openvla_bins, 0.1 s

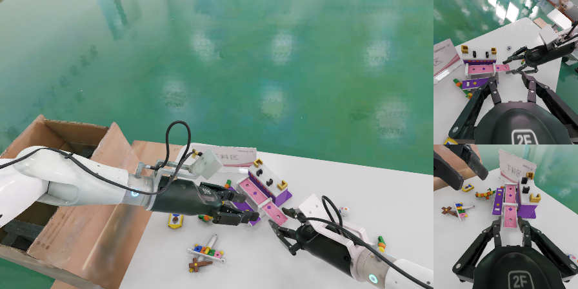R 162 190 673, -43 -8 90, 78 -53 33, 45. L 74 147 609, 86 23 45, 33 41 -85, 62. Camera 719, -12 -64 -76

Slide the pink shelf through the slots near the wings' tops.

128 128 128 128 128 128 115 134 114 140 132 109 135 161
